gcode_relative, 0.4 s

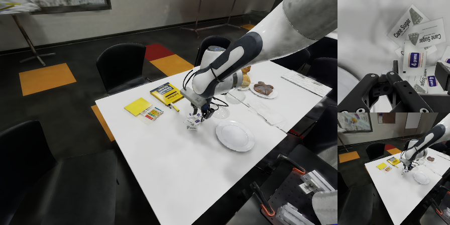R 568 54 43, -5 1 -100, 100 -5 -5, 56. Camera 248 525 611, 54 -45 -72, -58 -81 7

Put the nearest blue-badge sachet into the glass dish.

G91 G1 X-0.2 Y0.0 Z-15.3 A0.0 B0.0 C0.0 S55.6
